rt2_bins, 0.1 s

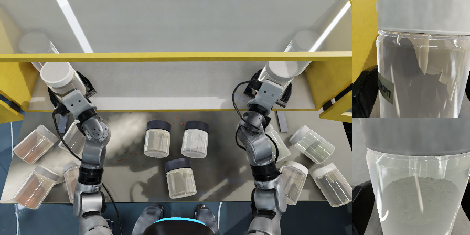R 475 -246 249, 88 -47 4, -47 -88 2, 79. L 428 340 253, 75 62 22, 63 -77 3, 80. Camera 90 7 805, 41 3 -91, 6 -100 0

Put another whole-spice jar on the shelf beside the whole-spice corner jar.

0 128 129 128 128 128 128 98 128 128 128 128 128 128 100
